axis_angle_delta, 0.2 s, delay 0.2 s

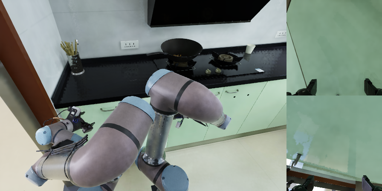R 461 -244 -167, 44 82 -38, 16 -48 -86, 88. L 461 210 -103, 74 -46 -49, 67 57 48, 87. Camera -252 13 583, 77 -16 -61, -20 -98 0

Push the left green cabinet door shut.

done
